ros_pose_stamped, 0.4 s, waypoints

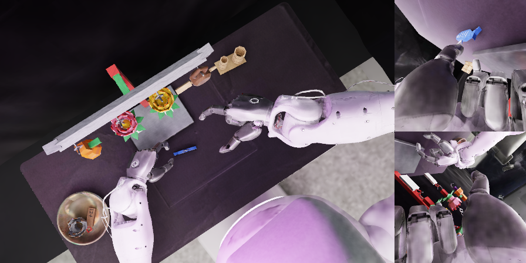R 393 -54 291, -1 74 -67, -99 8 11, 88, tips -66 -43 197, -64 -149 197, -27 -77 97, -7 -80 91, 11 -88 81. L 433 104 66, -16 -60 -78, 97 -25 -1, 31, tips -50 75 194, -48 114 194, -27 77 97, -6 80 92, 12 87 83. Camera 379 24 1045, 6 -5 -100, -58 -81 0
right_pose: {position: {x: 0.3929, y: -0.0540, z: 0.2913}, orientation: {x: -0.602, y: 0.687, z: 0.311, w: 0.263}}
right_gripper: {position: 0.0878}
right_thumb: {thumb_x: -0.0664, thumb_y: -0.0433, thumb_z: 0.1968}
right_index: {index_x: -0.0641, index_y: -0.1488, index_z: 0.1971}
right_middle: {middle_x: -0.0270, middle_y: -0.0772, middle_z: 0.0967}
right_ring: {ring_x: -0.0067, ring_y: -0.0799, ring_z: 0.0908}
right_little: {little_x: 0.0111, little_y: -0.0878, little_z: 0.0809}
left_pose: {position: {x: 0.4330, y: 0.1036, z: 0.0656}, orientation: {x: 0.744, y: 0.579, z: -0.264, w: 0.201}}
left_gripper: {position: 0.0310}
left_thumb: {thumb_x: -0.0495, thumb_y: 0.0747, thumb_z: 0.1938}
left_index: {index_x: -0.0479, index_y: 0.1138, index_z: 0.1938}
left_middle: {middle_x: -0.0272, middle_y: 0.0771, middle_z: 0.0971}
left_ring: {ring_x: -0.0064, ring_y: 0.0803, ring_z: 0.0923}
left_little: {little_x: 0.0120, little_y: 0.0874, little_z: 0.0832}

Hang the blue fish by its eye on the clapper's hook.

right_pose: {position: {x: 0.3930, y: -0.0540, z: 0.2914}, orientation: {x: -0.601, y: 0.688, z: 0.311, w: 0.263}}
right_gripper: {position: 0.0896}
right_thumb: {thumb_x: -0.0662, thumb_y: -0.0438, thumb_z: 0.1969}
right_index: {index_x: -0.0637, index_y: -0.1480, index_z: 0.1973}
right_middle: {middle_x: -0.0271, middle_y: -0.0773, middle_z: 0.0965}
right_ring: {ring_x: -0.0066, ring_y: -0.0798, ring_z: 0.0909}
left_pose: {position: {x: 0.4174, y: 0.0662, z: 0.0287}, orientation: {x: 0.784, y: 0.565, z: -0.207, w: 0.150}}
left_gripper: {position: 0.0340}
left_thumb: {thumb_x: -0.0495, thumb_y: 0.0748, thumb_z: 0.1938}
left_index: {index_x: -0.0479, index_y: 0.1137, index_z: 0.1937}
left_ring: {ring_x: -0.0065, ring_y: 0.0803, ring_z: 0.0922}
